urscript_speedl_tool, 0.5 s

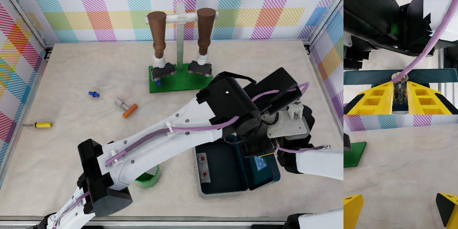R 289 633 383, -7 43 90, 100 7 4, 94. L 207 498 201, 53 85 3, 7 -1 -100, 17. Camera 701, -2 87 49, 100 2 0

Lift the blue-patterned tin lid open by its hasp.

speedl(in_tool([0.000, 0.000, 0.000, 0.00, 0.00, 0.00]), a=5) # right
rq_move(0) # right
speedl(in_tool([0.004, 0.000, 0.002, 0.00, 0.00, 0.00]), a=5) # left
rq_move(216) # left
